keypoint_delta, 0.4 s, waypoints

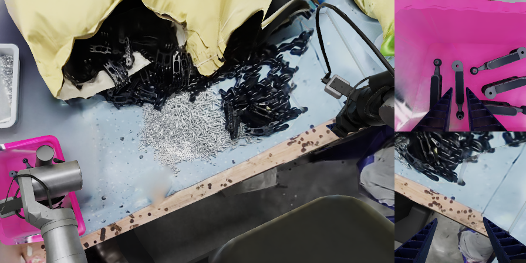R 367 963 240, -21 96 16, 62 0 79, 80. L -419 1055 16, -43 89 -15, -35 -1 94, 25. Camera 1095, 0 98 20, 100 0 0

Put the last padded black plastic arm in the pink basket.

R500500500497500496503500503 L504470506498501502501500494
